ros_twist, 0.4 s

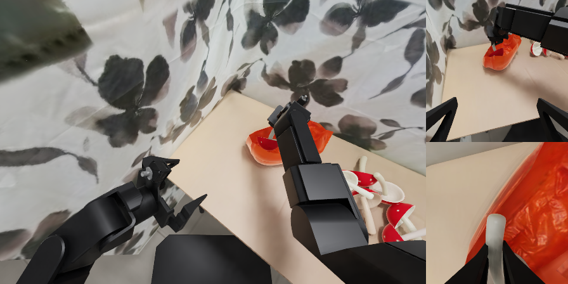R 631 -229 107, 40 -6 -92, -59 -78 -21, 15. L 355 71 288, 58 -70 -42, -77 -64 0, 99. Base. Camera 219 24 688, 50 -1 -86, 1 -100 2

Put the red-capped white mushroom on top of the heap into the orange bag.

right_twist: {linear: {x: -0.008, y: 0.020, z: -0.053}, angular: {x: 0.07, y: 0.03, z: 0.01}}
right_gripper: {position: 0.000}
left_twist: {linear: {x: 0.000, y: 0.000, z: 0.000}, angular: {x: 0.00, y: 0.00, z: 0.00}}
left_gripper: {position: 0.099}
cmd_vel: {linear: {x: 0.000, y: 0.000}, angular: {z: 0.000}}
